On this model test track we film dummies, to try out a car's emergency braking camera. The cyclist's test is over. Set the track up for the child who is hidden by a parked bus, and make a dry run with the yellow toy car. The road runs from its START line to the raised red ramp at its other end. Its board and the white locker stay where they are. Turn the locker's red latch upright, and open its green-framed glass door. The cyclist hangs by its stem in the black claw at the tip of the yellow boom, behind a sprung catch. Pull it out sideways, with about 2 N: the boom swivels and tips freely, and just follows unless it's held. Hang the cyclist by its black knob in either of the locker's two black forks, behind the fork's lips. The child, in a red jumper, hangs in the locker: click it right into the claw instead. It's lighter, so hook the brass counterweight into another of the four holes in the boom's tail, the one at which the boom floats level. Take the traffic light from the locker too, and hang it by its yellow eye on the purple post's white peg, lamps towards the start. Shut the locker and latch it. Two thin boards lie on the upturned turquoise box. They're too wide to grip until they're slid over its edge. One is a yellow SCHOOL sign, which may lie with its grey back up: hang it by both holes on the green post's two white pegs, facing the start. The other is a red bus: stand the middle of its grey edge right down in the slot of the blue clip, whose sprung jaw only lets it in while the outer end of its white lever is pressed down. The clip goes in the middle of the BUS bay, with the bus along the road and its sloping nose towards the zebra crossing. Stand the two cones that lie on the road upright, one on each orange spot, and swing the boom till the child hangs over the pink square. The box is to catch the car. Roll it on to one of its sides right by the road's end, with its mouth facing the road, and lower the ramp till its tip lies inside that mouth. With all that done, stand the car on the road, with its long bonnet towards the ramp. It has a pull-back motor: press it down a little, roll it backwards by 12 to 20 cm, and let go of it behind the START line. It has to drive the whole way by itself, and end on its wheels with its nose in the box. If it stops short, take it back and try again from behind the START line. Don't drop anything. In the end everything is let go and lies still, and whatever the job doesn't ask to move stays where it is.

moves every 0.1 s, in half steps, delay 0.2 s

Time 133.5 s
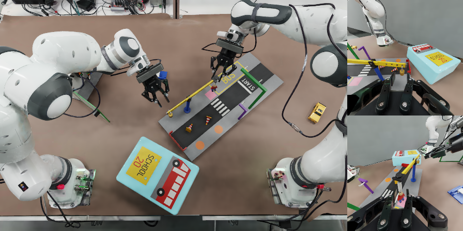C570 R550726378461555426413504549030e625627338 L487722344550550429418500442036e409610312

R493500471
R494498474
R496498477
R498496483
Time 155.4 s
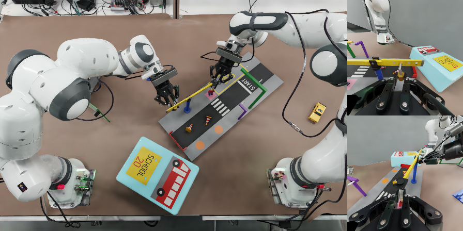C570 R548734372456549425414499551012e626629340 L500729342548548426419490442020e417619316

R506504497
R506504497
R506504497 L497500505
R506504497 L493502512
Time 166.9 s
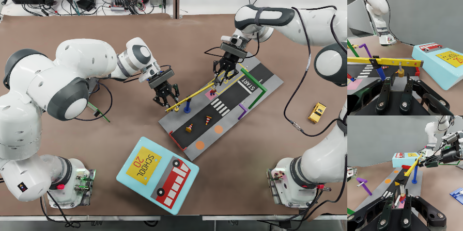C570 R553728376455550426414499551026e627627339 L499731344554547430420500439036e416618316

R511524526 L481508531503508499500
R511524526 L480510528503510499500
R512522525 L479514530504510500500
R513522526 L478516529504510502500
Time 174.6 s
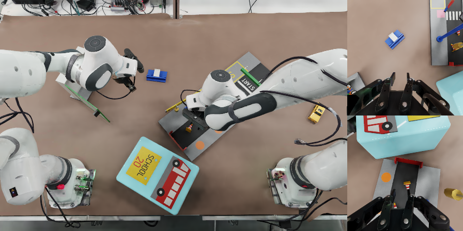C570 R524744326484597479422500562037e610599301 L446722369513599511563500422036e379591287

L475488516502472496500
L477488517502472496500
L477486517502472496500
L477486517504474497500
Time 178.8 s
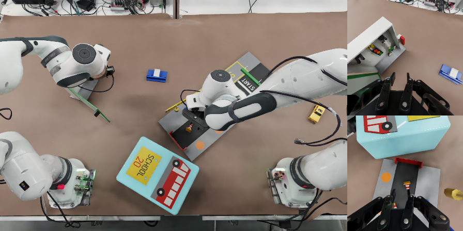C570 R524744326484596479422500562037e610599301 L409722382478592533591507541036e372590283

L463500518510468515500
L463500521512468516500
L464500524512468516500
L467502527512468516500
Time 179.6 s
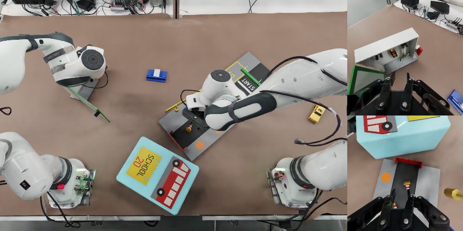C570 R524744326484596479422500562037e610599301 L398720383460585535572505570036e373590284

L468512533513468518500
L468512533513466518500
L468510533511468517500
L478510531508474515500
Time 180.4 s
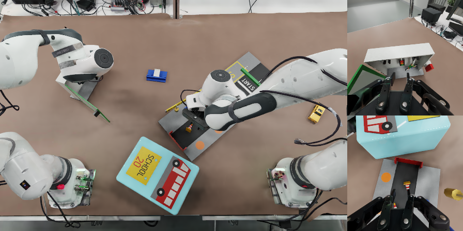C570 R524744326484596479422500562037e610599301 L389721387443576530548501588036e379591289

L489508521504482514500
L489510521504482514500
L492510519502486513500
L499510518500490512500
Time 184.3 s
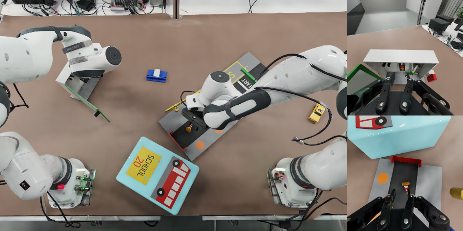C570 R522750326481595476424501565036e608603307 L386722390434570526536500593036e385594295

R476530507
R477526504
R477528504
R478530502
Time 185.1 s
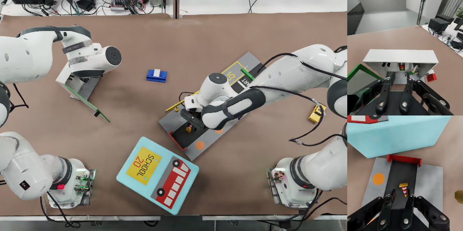C570 R521754327480595476424500565036e606606311 L386722390434571526536500593036e385594295

R482520504
R484516505
R484516505
R484516505
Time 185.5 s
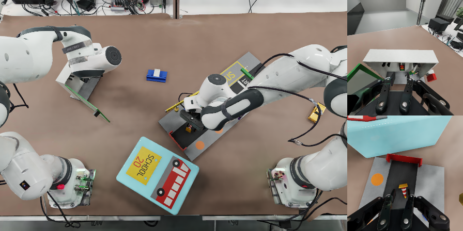C570 R520755326480595476424500564036e605607312 L386722390434571526536500593036e385594295

R485514503
R488512500
R495506502
hold
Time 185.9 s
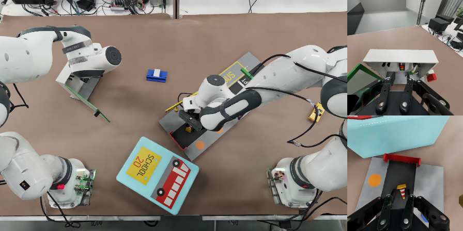C570 R519757327480595477424500566036e604608313 L386722390434571526536500593036e385594295

hold
R502496501
R503496499
R503496499
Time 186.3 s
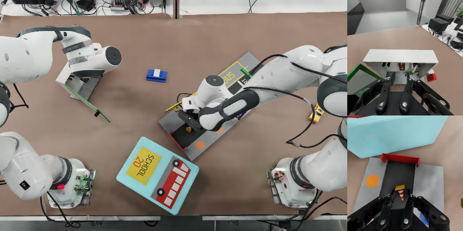C570 R518758327479595476425500566036e603609313 L386722390434571526536500593036e385594295

R503496499
R503496499
R503496499
R503496499
R503496499
R503496499500500500464
R503496499500500500464
R503496499500500500464
R503496499500500500480
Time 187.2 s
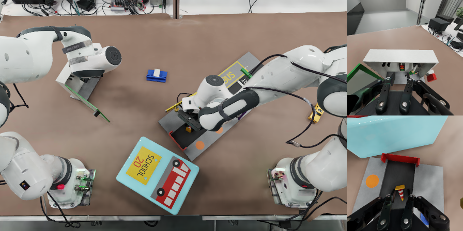C570 R518758327479595476425500566020e603609313 L386722390434571526536500593036e385594295

R503496499500500500485
R503496499500500500485
R504498497500500500484
R504498497
R504500497
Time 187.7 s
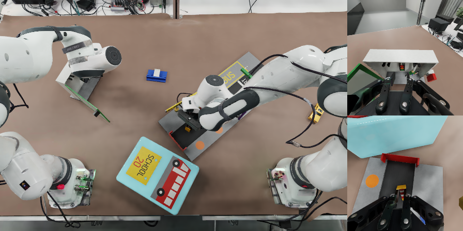C570 R518757327479595477425500566016e604609313 L386722390434571526536500593036e385594295

R505500498
R505500498
R505500498
R504500497
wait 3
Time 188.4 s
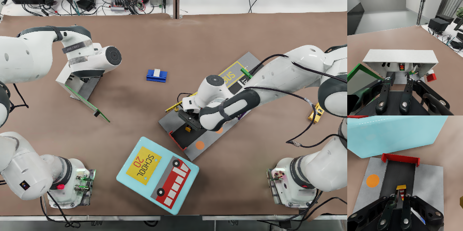C570 R518757327479595476425500566016e604608313 L386722390434571526536500593036e385594295

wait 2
R506486494
R512472486
R521454475
R530440466
R535432469506498494490
R537430477512492491490
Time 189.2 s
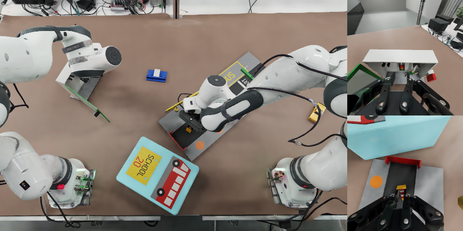C570 R520753324479595476425500566016e606605309 L386722390434571526536500593036e385594295

R537432491519488485490
R532434499526486482490
R525442504529484480490
R521448507531482480490
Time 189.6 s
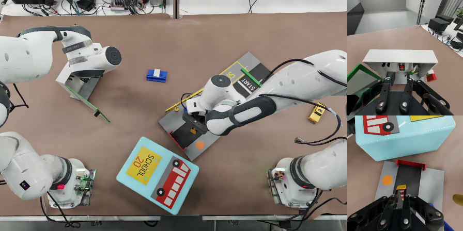C570 R525744322486597482421500562016e610598299 L386722390434571526536500593036e385594295

R515460510532482483490
R511472513531484485490
R507482517534482484490
R506488519535480482490
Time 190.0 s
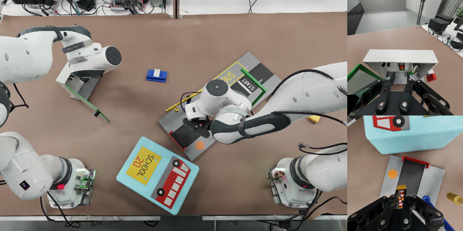C570 R529738323497600497416500554016e612594290 L386722390434571526536500593036e385594295

R502492517534480484490
R498492517531482485490
R498490517532482488490
R498490517532480488490
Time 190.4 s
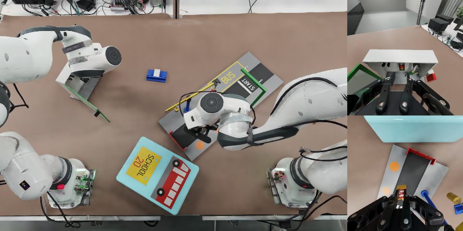C570 R533737325508598517411499545016e612594287 L386722390434571526536500593036e385594295

R499490515531482489490
R500490512531482489490
R507490508533482490490
R513492505533480490490
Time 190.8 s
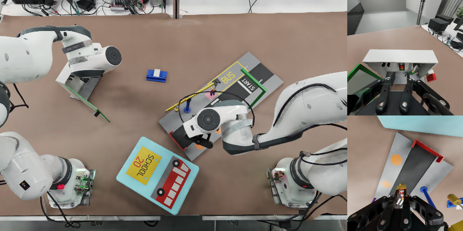C570 R535737327512594531407499537016e611594286 L386722390434571526536500593036e385594295

R518492501534480491490
R522492498534480491490
R525490496533480493490
R526488494532480495490
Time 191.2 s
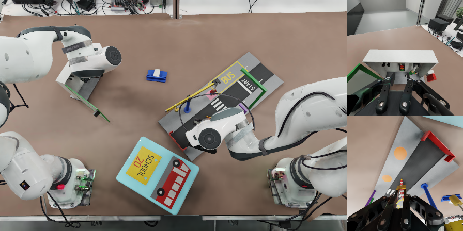C570 R539737328514586548404499528016e611594284 L386722390434570526537500593036e385594295

R533488490535478494490
R536488488540476494490
R533492486539476496490
R529498484536478497490
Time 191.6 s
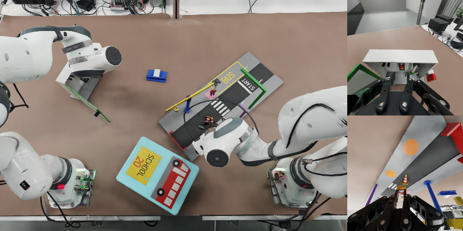C570 R546737328513576564402500519016e611593281 L386722390434570526537500593036e385594295

R521504486533478498490
R517512486531478497490
R509526487528480499490
R502540483522484498490
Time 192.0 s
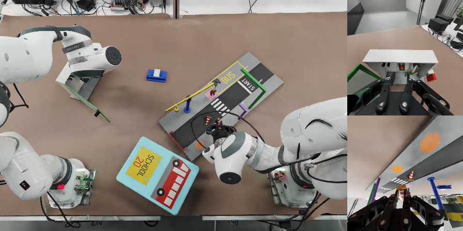C570 R553736328507560579400499509016e609593279 L386722390434570526537500593036e385594295

R496548482515486497490
R492550482511488497490
R487546482505490498490
R486542483505492498490
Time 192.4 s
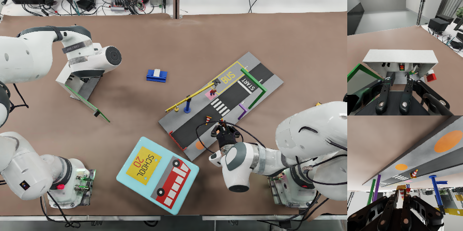C570 R556738328502550587400500503016e605595281 L386722390434570526537500593036e385594295

R485538485507492499490
R485538485507490499490
R487540486507490499490
R487538486503492499490
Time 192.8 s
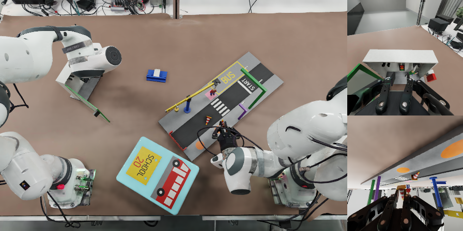C570 R557740328499545589400499500016e600598285 L386722390434570526537500593036e385594295

R488534489
R485530490
R482524490
R482522490
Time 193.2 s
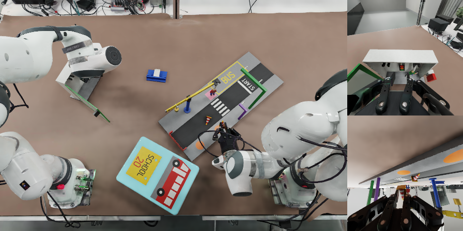C570 R558742328498543590400499498016e596601287 L386722390434570526537500593036e385594295

R482522490
R483522489
R489518492
R493514496
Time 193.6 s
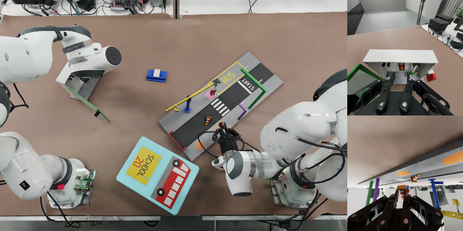C570 R556743327496543590400500496015e595601287 L386722390434570526537500593036e385594295

R497506501
hold
R501496503
R502494501
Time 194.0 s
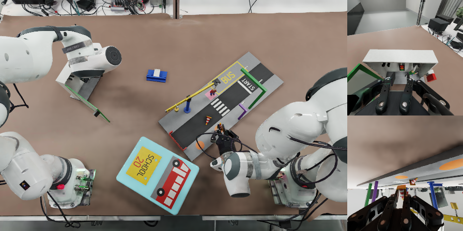C570 R555746326497544590400500496015e593603288 L386722390434570526537500593036e385594295

R502494501
R502494501
R502494501
R502494501
R502494501
R502494501
R502504501
R501512503
R501520503
R502526501
R504528500
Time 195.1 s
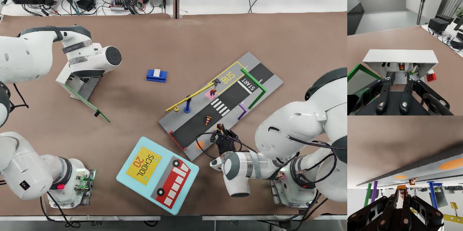C570 R555745327496544590400499496015e592603288 L386722390434570526537500593036e386594295

R505532498
R504534497
R501534498
R499534497
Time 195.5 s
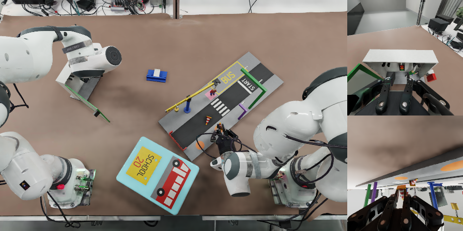C570 R555747327496543590400499496015e591604289 L386722390434570526537500593036e386594295

R496530498
R496526498
R496522498
R496518498
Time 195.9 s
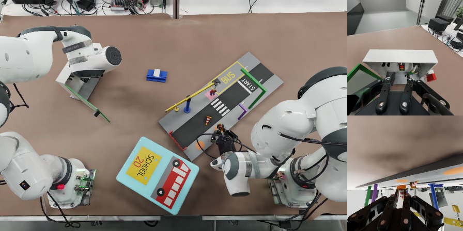C570 R556749327496544590400499496015e590606291 L386722390434570526537500593036e386594295

R497516496
R497516496
R497512496
R498508499
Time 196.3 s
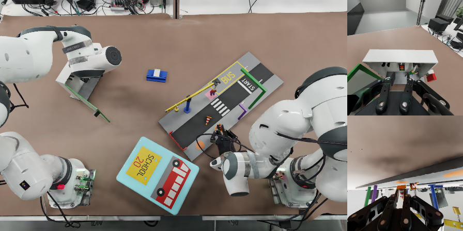C570 R555750327496544590400500496015e588607291 L386722390434570526537500593036e386594295

hold
hold
hold
hold
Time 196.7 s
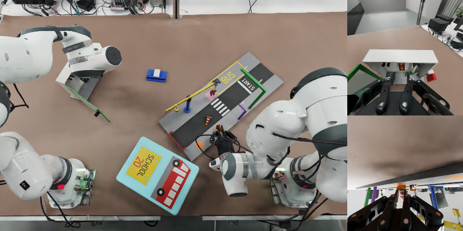C570 R555751327497543590400500496015e587608292 L386722390434570526537500593036e386594295

R501500498498500499521
R501500498498500499521
R501500498498500499521
R501500498498500499513
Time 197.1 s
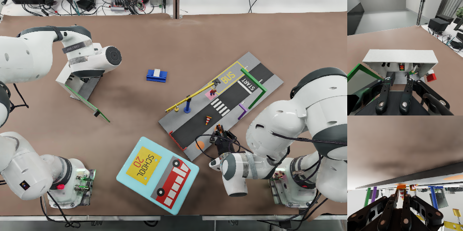C570 R555751327497544590400500496023e587608292 L386722390434570526537500593036e386594295

hold
hold
R501496503
R501496503
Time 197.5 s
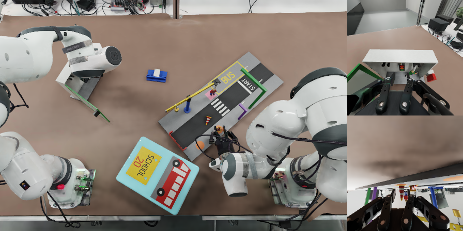C570 R555752326497544590400500496036e587608292 L386722390434570526536500593036e386594295

R501496503
R501496503
R501496503
R501496503
R501496503
R501496503
R502496501
R502492492
R501486482
R502482471
R504476463
R504460450
R507446440
R509440441
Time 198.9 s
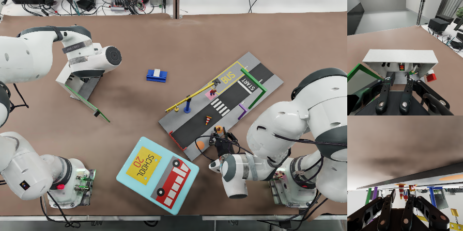C570 R555751323497545589400500497036e588607290 L386722390434570526536500593036e386594295

R509438446
R511452463
R512466477
R514480487
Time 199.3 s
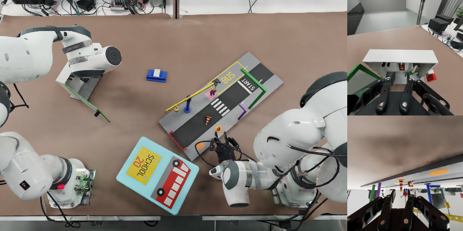C570 R554744316497545589400500497036e592603285 L386722390434570526536500593036e386594295

R514490492
R512492491
R512494491
R509492491
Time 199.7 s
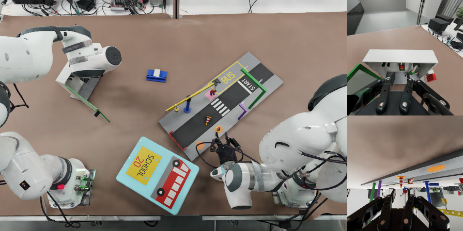C570 R555743315497545589400500496036e594601283 L386722390434570526536500593036e386594295

R505492491
R502492496
R500492500
R499496502
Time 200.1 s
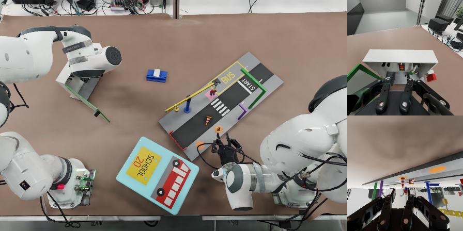C570 R556742314497545589400501496036e594601282 L386722390434570526536500593036e386594295

hold
hold
hold
hold
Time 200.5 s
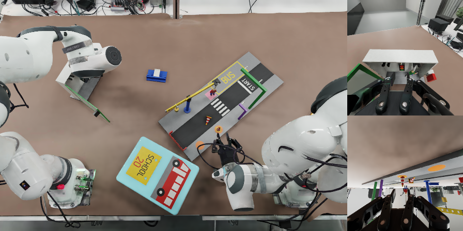C570 R556741314497544590400500496036e596600281 L386722390434570526536500593036e386594295

R494478506497508501500
R490454510495514502500
R476418519487522502500
R461390526482526504500
R454380534481526506500
R454380539483526507500
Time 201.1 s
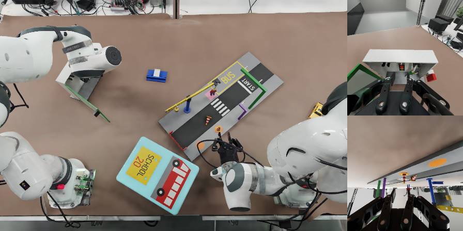C570 R556735315507548587400501507036e603596276 L386722390434570526536500593036e386594295

R456402540483528507500
R457424538479530505500
R457468538477530505500
R456504540477530505500
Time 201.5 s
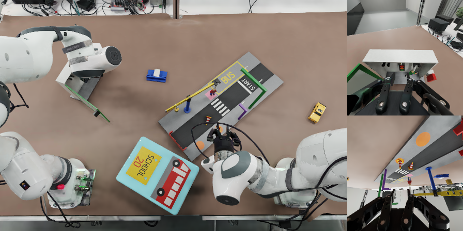C570 R551717319518554582402498522036e617591268 L386722390434570526536500593036e386594295

R456548542477532505500
R456586540475534504500
R460592531477528501500
R461610529478530502500
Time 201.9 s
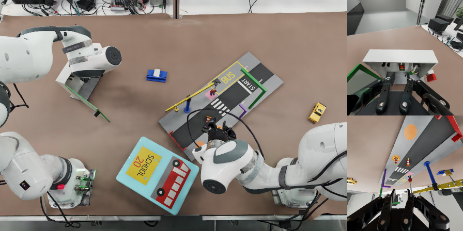C570 R546715323525561575406496535036e616591270 L386722390434570526536500593036e386594295

R464616528480530503500
R469596528485524503500
R469590531487520502500
R470582534490518501500
